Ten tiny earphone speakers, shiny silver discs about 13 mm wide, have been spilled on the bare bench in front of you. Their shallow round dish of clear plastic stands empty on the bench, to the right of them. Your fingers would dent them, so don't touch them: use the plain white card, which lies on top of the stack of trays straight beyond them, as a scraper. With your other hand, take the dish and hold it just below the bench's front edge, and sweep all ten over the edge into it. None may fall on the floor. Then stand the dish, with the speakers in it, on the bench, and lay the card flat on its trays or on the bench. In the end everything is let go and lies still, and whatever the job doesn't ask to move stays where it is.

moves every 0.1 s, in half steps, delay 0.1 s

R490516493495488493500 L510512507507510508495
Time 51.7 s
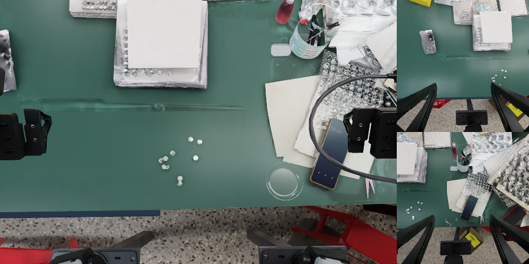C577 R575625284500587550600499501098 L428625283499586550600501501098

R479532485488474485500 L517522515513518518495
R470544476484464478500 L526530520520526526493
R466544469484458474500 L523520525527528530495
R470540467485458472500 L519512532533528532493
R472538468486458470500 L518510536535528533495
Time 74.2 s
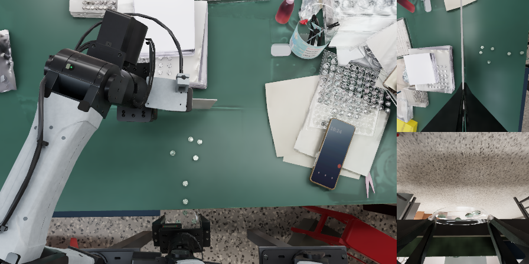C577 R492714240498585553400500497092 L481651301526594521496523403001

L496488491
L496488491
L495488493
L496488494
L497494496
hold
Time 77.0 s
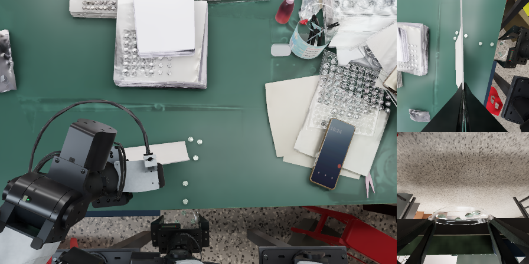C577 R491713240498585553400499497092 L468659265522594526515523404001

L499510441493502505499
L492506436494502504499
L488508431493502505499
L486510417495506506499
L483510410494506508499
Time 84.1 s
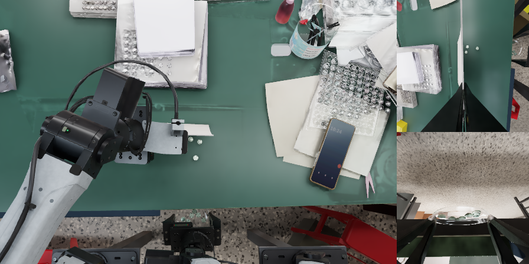C577 R498714241498585553400499497092 L480658282527594522498524403001

L485510427496494507499
L484510443495494509499
L481514436494494508499
L480514429493492510499
L483514446494494508499
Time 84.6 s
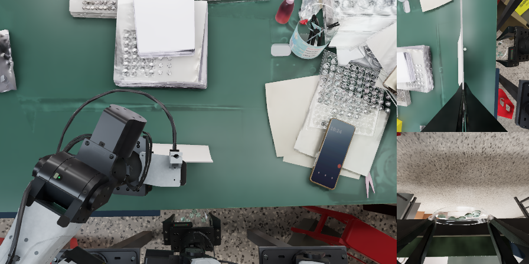C577 R498714241498585553400499497092 L479658269527593523498524403001

L483510444495492509499
L481512441495490509499
L482514426495490511499
L478510419495490509499
L476510423497486510499
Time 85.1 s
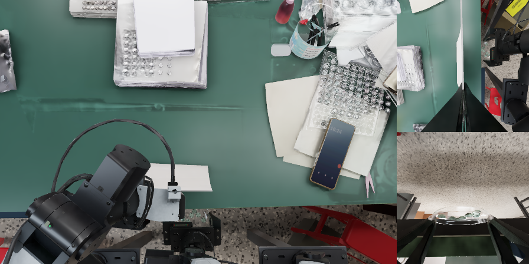C577 R498714241498585553400499497092 L478658254527594522498523403001

L476512425497484510499
L478512428497486510499
L481510432498488508499
L482510444499486511499
L482510452499482511499
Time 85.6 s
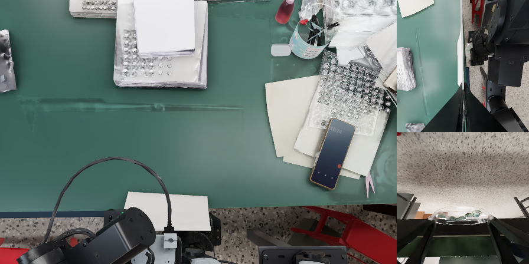C577 R498714241498585553400499497092 L477658235529594520496522403001

L484510461502482510499
L487510464503484508499
L490508470505490507499
L493508470503498508499
L497492492497504505499
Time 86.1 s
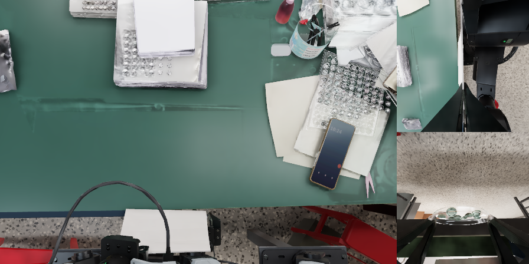C577 R498714241497585553400499496092 L477658227527593526501526404001

L500478513494508504499
R503500504 L502458535492512503499
L504442554497512501499
L510446550501516503499
L511456557504518505499
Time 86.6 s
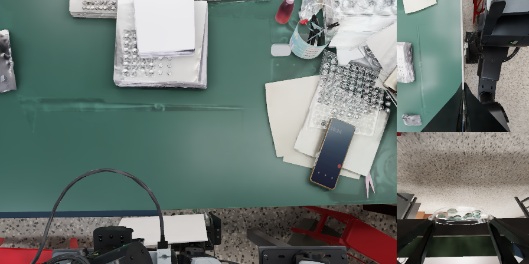C577 R498714242498585553400499497092 L476651234528593523505523403001

L509464565508518506499
L506468568509514505499
L509470574513514502499
L512472578515514501499
L514472579516512499499
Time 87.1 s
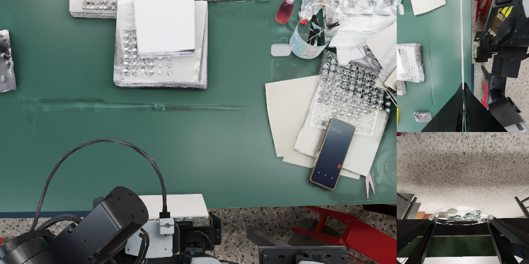C577 R498714242498585553400499497092 L476647245525594524501524403001

L517476560514512498499
L516480553513510500499
L513480549512508499499
L511478553512506499499
L512480551512504499499
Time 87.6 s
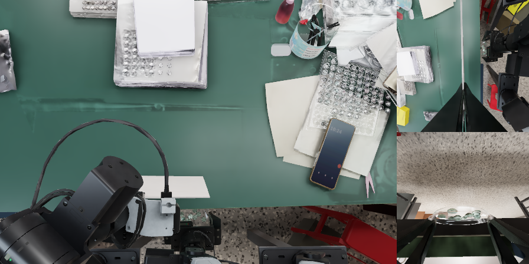C577 R498714242498585553400499497092 L477644254525593528498529404001

L511482544510504498499
L510484541510504498499
L509484540510502498499
L510484539510502498499
L511484539510502498499
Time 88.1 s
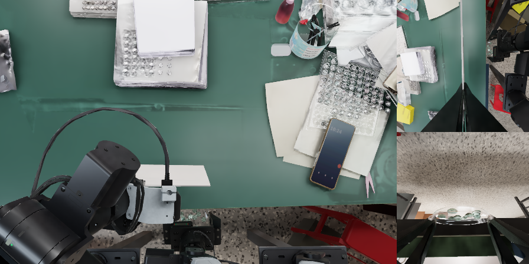C577 R498714242498585553400499497092 L477643258525592530497531405001

L510486534508502497499
L510488530507502499499
L508488524505502498499
L509488522
L507490522
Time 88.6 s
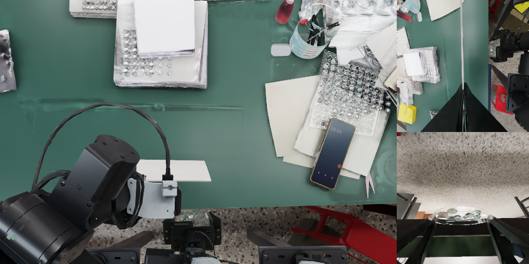C577 R498714242498585553400499497092 L477643260526592531497533406001

L507490522
L506492519
L505494512
L502496505
hold
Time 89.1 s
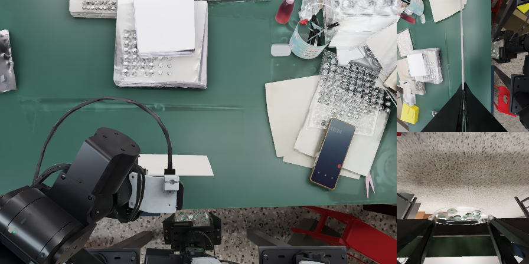C577 R498714242498585553400499497092 L478642263527591532496534406001

hold
hold
R501502480 L494492529513500497499
R507504461 L489484557523498494499
R510502445 L486478580533498492499
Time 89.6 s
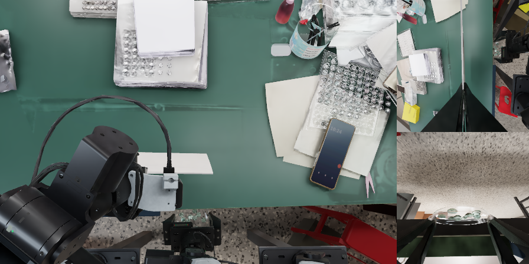C577 R498714240497585553400499496092 L478641265527590535497537407001

R519502445 L489480588539502490499
R525482459500508496500 L493486588540504491499
R525464472500508496500 L493490588540506491499
R522436489499508497500 L499490589547506492499
R515418497499508497500 L503492591551506492499
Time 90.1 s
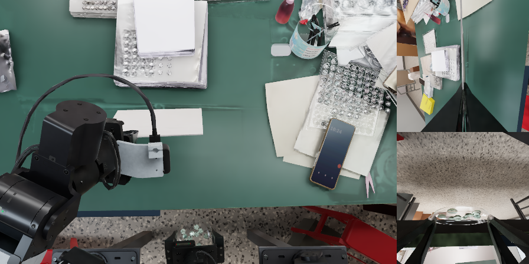C577 R500711231496585553400499494092 L474639282530579554502556417001

R514414503499508497500 L506498593556508495499
R520418506501508494500 L505496597560506497499
R531436518501512489500 L505494601564506499499
R536446530501518489500 L505492604564504497499
R530464529500516491500 L507486582553504498499
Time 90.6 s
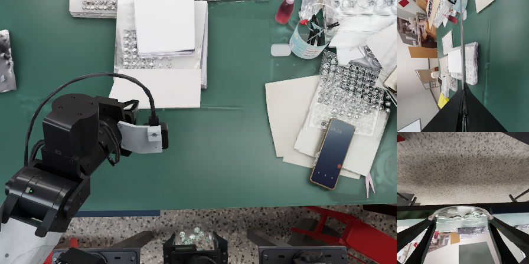C577 R500696231495585553400496497092 L473643298532561573500577436001

R529478540499522493500 L506494581547502497499
R527488548499526493500 L506498581547504497499
R525492553500528496500 L503510582542502497499
R520494553499530497500 L503522582539502498499
R518496552498528499500 L504518581542502497499
